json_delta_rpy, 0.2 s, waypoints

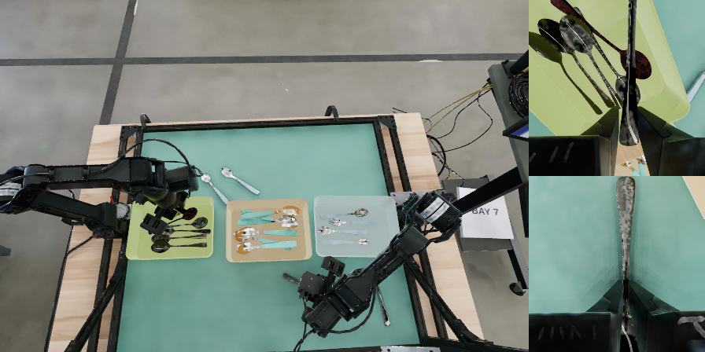R -205 -138 14, 16 29 -94, 89 -46 1, 4. L 20 237 133, -4 -12 -99, 88 -48 2, 14. Camera -254 4 988, 40 -2 -92, -5 -100 0

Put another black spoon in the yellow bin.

{"right": {"rotation": {"roll": 0.0, "pitch": 0.0, "yaw": 0.1}, "grip": 0.00}, "left": {"position": {"x": -10.7, "y": 7.5, "z": -21.3}, "rotation": {"roll": -0.2, "pitch": 2.0, "yaw": 11.8}, "grip": 0.00}}
